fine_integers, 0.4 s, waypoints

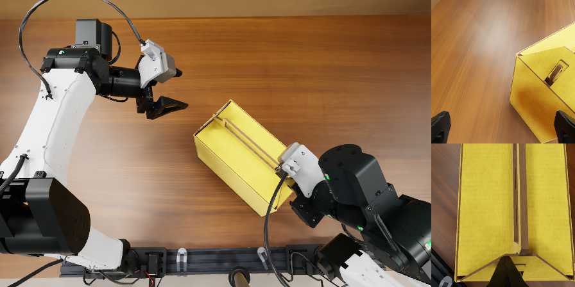R 156 -120 233, 39 37 -84, 70 -71 1, 0. L 367 101 235, 14 -86 -50, -99 -17 2, 80. Camera 61 29 791, 31 -1 -95, -2 -100 0
15643,-12029,23294,-26230,-10782,-7740,0,36707,10149,23512,17377,-14561,9877,7956

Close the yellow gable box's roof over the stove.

14109,-13354,23973,-26227,-10846,-7433,4000,36716,10136,23502,17370,-14574,9893,8030
